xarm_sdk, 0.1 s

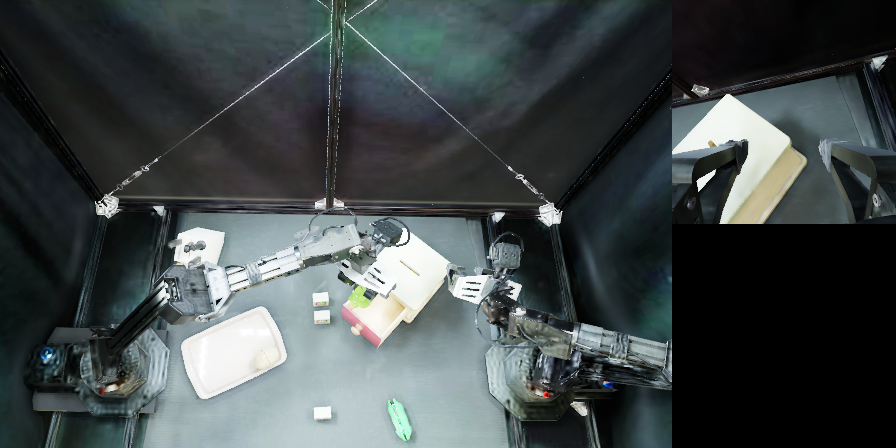R 204 -301 166, 74 21 -63, 1 -95 -31, 63. L 143 -73 178, -9 -19 -98, 62 76 -21, 33. Camera -224 14 1255, 44 -2 -90, 1 -100 3
right.set_servo_cartesian([204.5, -301.1, 166.0, -154.2, -45.2, -18.7])
right.set_gripper_position(850)
left.set_servo_cartesian([142.5, -73.5, 177.7, -168.1, 3.1, 141.7])
left.set_gripper_position(448)

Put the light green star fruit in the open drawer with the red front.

right.set_servo_cartesian([204.4, -300.9, 166.0, -154.1, -45.2, -18.7])
left.set_servo_cartesian([143.9, -75.8, 191.3, -166.1, 4.8, 141.4])
left.set_gripper_position(0)
